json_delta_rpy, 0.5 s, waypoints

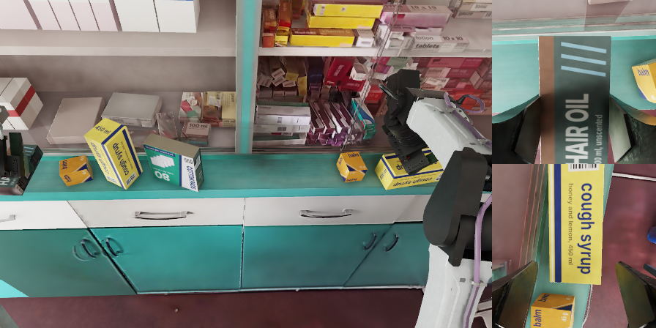R 495 -418 1006, 22 -67 -71, -97 -19 -12, 87. L 485 551 969, 73 0 -69, -2 -100 -2, 64. Camera -8 14 1591, 63 -4 -78, -2 -100 3

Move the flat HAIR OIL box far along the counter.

{"right": {"position": {"x": 0.0, "y": 0.1, "z": -0.2}, "rotation": {"roll": 0.0, "pitch": 0.1, "yaw": 0.0}}, "left": {"position": {"x": 2.2, "y": 3.9, "z": -34.9}, "rotation": {"roll": -0.5, "pitch": 1.5, "yaw": 1.8}, "grip": 0.69}}
